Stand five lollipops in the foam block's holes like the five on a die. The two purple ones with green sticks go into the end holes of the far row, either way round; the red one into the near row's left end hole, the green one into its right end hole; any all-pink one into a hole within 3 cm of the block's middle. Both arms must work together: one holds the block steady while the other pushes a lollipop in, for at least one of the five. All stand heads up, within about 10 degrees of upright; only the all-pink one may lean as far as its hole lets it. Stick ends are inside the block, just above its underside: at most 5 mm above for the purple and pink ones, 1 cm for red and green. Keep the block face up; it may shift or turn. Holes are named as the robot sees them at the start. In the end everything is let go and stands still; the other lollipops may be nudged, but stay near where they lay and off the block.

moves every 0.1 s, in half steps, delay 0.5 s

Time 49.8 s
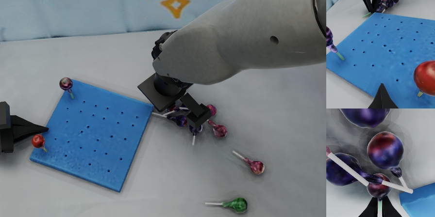C563 R502689349488599512426499433005e565550305 L443684330588542522518514403000e386670210

L494506499
L494506499
L494506499
L494506499
L494506499
L494506497
R503498506 L494506497
R505496513 L494506499
R510496523 L494506499
R511496527 L494506499
R515498530 L496506498
R515500528 L494506497
R513504527 L494506499
R512506525 L494504499
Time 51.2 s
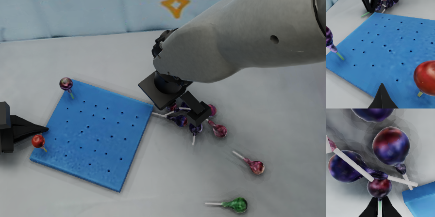C563 R502688351488599512426500432005e565550305 L443684330588542522518514403000e386670210

R509506515500500500515 L494506499
R504504504500500500515 L494506499
R500500500500500502512 L494506497
L494506499
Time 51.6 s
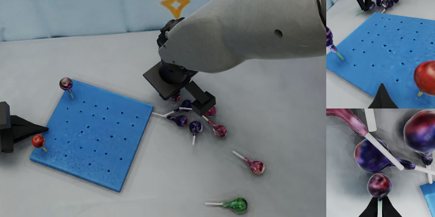C563 R505688357488599512426500432005e566551306 L443684330588542522518514403000e386670210

L494506499
L494506499
L494506499
R502488498504500504522 L494506499
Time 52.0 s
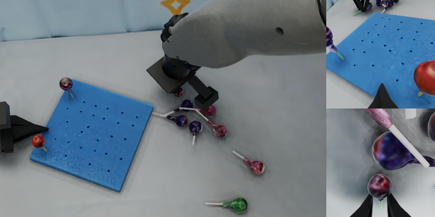C563 R506689359489599513426500432019e567553307 L443684330588542522518514403000e386670210

R502478496507500507522 L494506499
R513468487511500509511e520460478 L494506497
R518458484517500514500e527450471 L494504499
R520466484513500509500 L494506499
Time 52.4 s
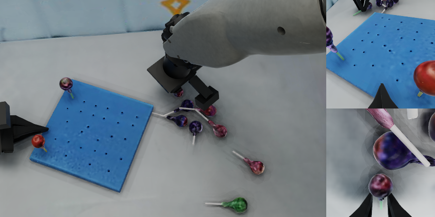C563 R506689359488599513426500433019e568552306 L443684330588542522518514403000e386670210

R519482488506502505500 L494504499
R513490493504500502500 L494506499
R511494491504500502500 L494506497
R513494489504500502500 L494506499
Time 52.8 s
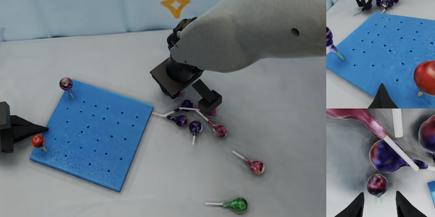C563 R507685356481596519427499432040e571548304 L443684330588542522518514403000e386670210

R513490493504502504500 L494506499
R508492497e497486490 L494506497
R506496501e489488491 L494506499
L494506499
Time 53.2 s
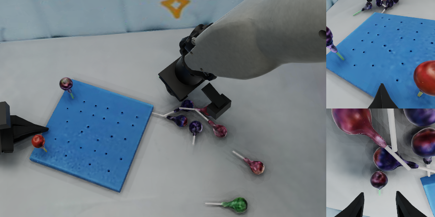C563 R510683353478595522427499432040e574544302 L443684330588542522518514403000e386670210

R494496497 L494506497
R496496500 L494506499
R496498500 L494506499
L496506500
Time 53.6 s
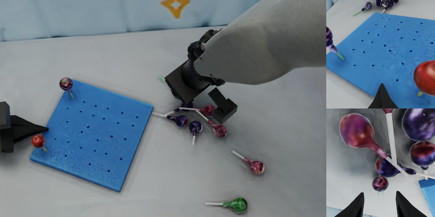C563 R513682353478594524426499433040e576542301 L443684330588543522518514403000e386670210

L494506497
L494504499
L494506499
R496510504 L494506497
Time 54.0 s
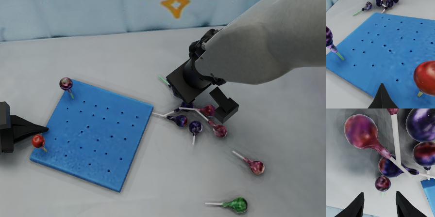C563 R512681353477594524426499433040e575542300 L443684330588543522518514403000e386670210

R491520505 L494506497
R489524505 L494506499
R494520499 L494506499
R498514500 L494506499
R500512504 L494506499
R499514506 L494506499
R500516504 L494506499
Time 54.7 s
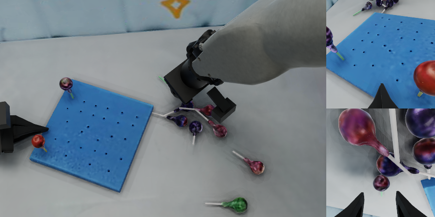C563 R511683354477594524426499433040e574543301 L443684330588542522518514403000e386670210

R500520500 L496506498
R500516500 L494506499
R502508504502500498470 L494506499
R502502504502500498470 L494506499
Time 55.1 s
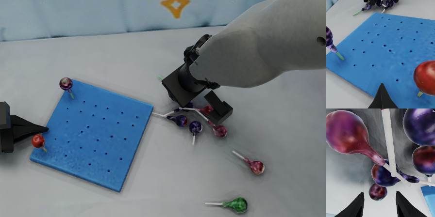C563 R510685354476594524426499433040e572545303 L443684330588542522518514403000e386670210

R502500502500500500483 L494504499
R504502502500500500487 L494506499
R504502502500500500487 L494506499
R502500502500500500487 L494506497
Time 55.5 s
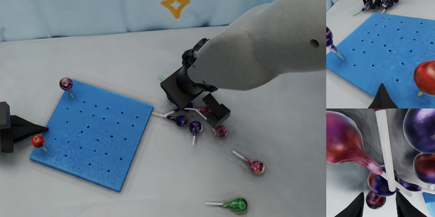C563 R510688353477594524426499433026e572547304 L443684330588543522518514403000e386670210

R502502500 L494506499
L494506499
L494506499
L494506497
L494506499
L494506499
L494506499
L494506499
R500496500496508502490 L494506497
R500490498490516503490 L494506499
R496482498485524507490 L494506499
R494478497483530508490 L494506497
R486474497481532510490 L494506499
R484474496481532510490e499488492 L494506499
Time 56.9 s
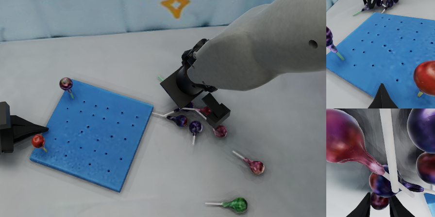C563 R510688354477594524425498434023e572547304 L443684330588543522518514403000e386670210

R480476496483532510490e489486491 L494506499
R479476494483530508490 L494506499
R473474491483530508490 L494506499
R471474491481530510490 L494506497
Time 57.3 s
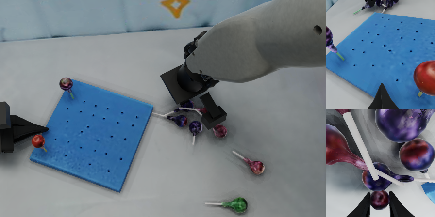C563 R509686352476596517414487451023e574547304 L443684330588543522518514403000e386670210

R471474489481530510490 L494506497
R471474491483532510490e485486490 L494506499
R469476489481532508490e479484488 L494506499
R465474486483528506490 L494506499
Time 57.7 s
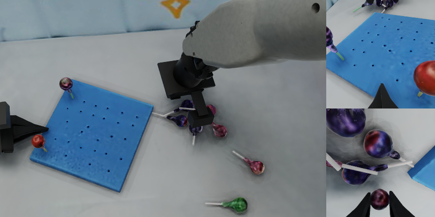C563 R506683350473596509406476475023e575546303 L443684330588543522518514403000e386670210

R459474486483530508490 L494506499
R463476486481530508490 L494506497
R467476489483532508490 L494506499
R465474490483532510490e493490493 L494506499
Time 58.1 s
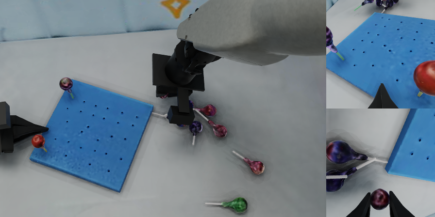C563 R501679348469595502405469502023e575545303 L443684330588542522518514403000e386670210

R469474489481532508490e491488491 L494504499
R471476489483530506490 L494506499
R471476491485530509490 L494506499
R471476489483532508490 L494506497
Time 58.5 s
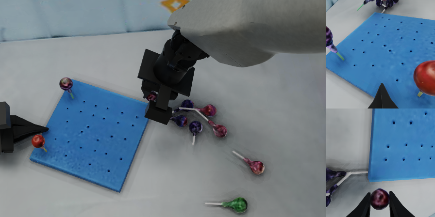C563 R494675345464593497410466527023e573544302 L443684330588542522518514403000e386670210

R479478494481532508490e502494496 L494506499
R483480492481532508490e501492494 L496506500
R484482494483532506490 L494506499
R484482494483532506490 L494506499
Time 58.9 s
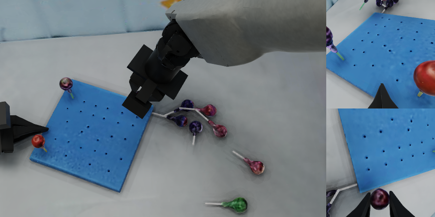C563 R488672342458590494421466551023e573544302 L443684330588543522518514403000e386670210

R485482492481532508490 L494506499
R490484497481532508490e505492494 L494506499
R492488495481532508490e499490492 L494506499
R492490495481532506490 L494506497
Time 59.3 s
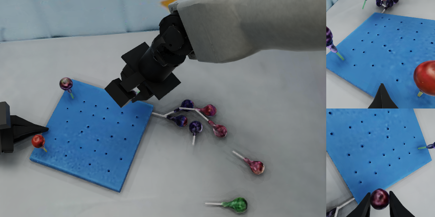C563 R485669341452587493438472573023e575544302 L443684330588543522518514403000e386670210

R489486493483530506490 L494506497
R490486497483532508490 L494506499
R496494498481534508490e501492494 L494506499
R498500496481534506490e493492493 L494506499
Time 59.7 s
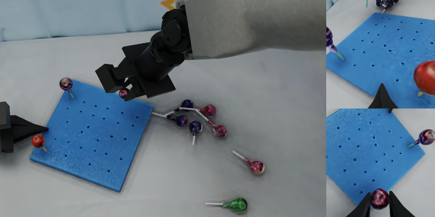C563 R484668341446584493459480589023e577544302 L443684330588543522518514403000e386670210

R497510492492518501490 L494506499
R489506487 L494506499
R493508491 L494506499
R494502495e475490491 L494504499
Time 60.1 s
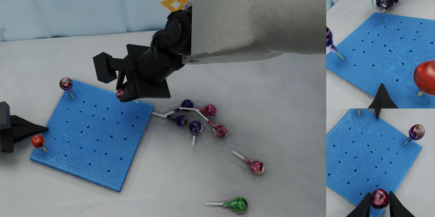C563 R482666340440580496482492598023e578544302 L443684330588542522518514403000e386670210

R495506493e471488491 L494506499
R495508491 L494506499
R491500493 L494506499
R494500495 L494506497
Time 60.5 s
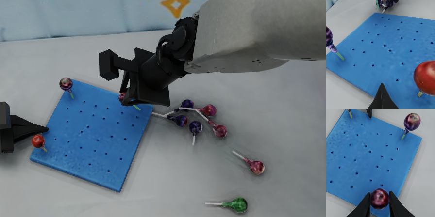C563 R483668339440580498491496599023e577544302 L443684330588542522518514403000e386670210

R494502497 L494506499
R496500498e486494495 L494506497
R496498498e488494495 L494506497
R496496498 L494506499
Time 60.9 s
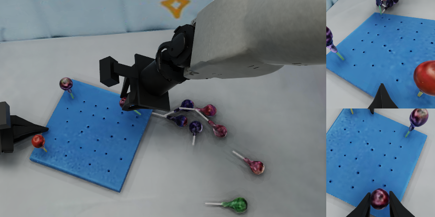C563 R483671338441580497490496599023e574543301 L443684330588543522518514403000e386670210

R494492499 L494506499
R494492499 L494506499
R494492499 L494506499
R494494499 L494506497
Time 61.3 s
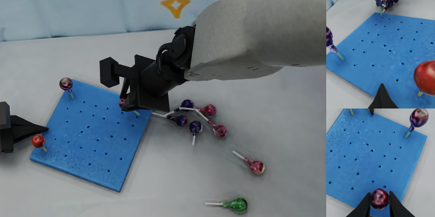C563 R483672338440580498490496599023e573543301 L443684330588542522518514403000e386670210

R496496500 L494506499
L494506499
L494506499
R496502498 L494506499
R493504493 L494506499
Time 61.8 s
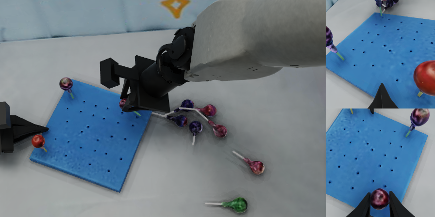C563 R482671338440580498490495599023e572543301 L443684330588542522518514403000e386670210

R495506493 L494506499
R498506496 L494506497
R500506498 L494506499
R502506498 L494506499
R500504498 L494506499
R496504498 L494504499
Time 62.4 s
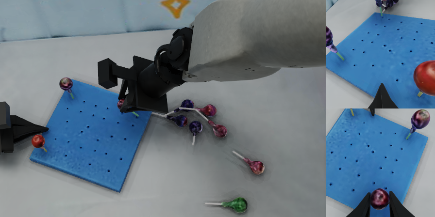C563 R481671337440580498490495599023e572543301 L443684330588542522518514403000e386670210

R496504498 L494506497
R494504497 L494506499
R496504500 L494506499
R498504500 L494506499
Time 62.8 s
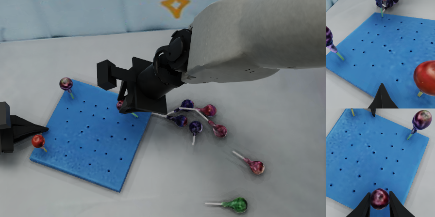C563 R481672337440580498490495599023e571543301 L443684330588542522518514403000e386670210

L494506499
L496506498
L494506499
L494506499
L494506499
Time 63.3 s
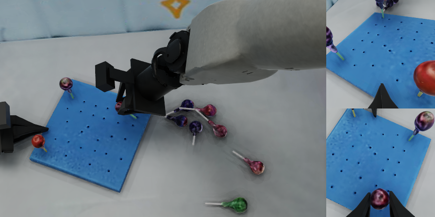C563 R481672336440580498490495599023e571543301 L443684330588543522518514403000e386670210

L494506499
R502500502 L494506499
R504500504 L494506499
R505500507 L494506499
R507500507 L494506499
R506500505 L494506499
R506500505 L494506499
R504500502 L494506497
R504500504 L494506499
R504500502 L496506500
R504500502 L494506499
